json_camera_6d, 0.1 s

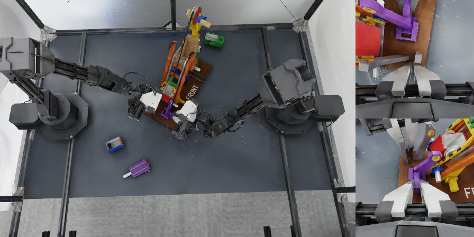R -15 -10 983, -74 -28 61, 53 -81 27, 10. L -123 -44 1009, 36 36 86, -38 90 -22, 1. Camera 968, -1 -30 -95
{"right": {"position": [-0.015, -0.010, 0.983], "rotation": [-0.420, -0.521, -0.743, 0.525, -0.807, 0.269], "gripper": 0.010}, "left": {"position": [-0.123, -0.044, 1.009], "rotation": [0.855, 0.245, -0.457, -0.375, 0.901, -0.218], "gripper": 0.001}}

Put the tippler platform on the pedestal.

{"right": {"position": [-0.010, -0.003, 0.984], "rotation": [-0.431, -0.518, -0.739, 0.515, -0.814, 0.271], "gripper": 0.000}, "left": {"position": [-0.123, -0.044, 1.011], "rotation": [0.855, 0.247, -0.456, -0.377, 0.900, -0.218], "gripper": 0.001}}
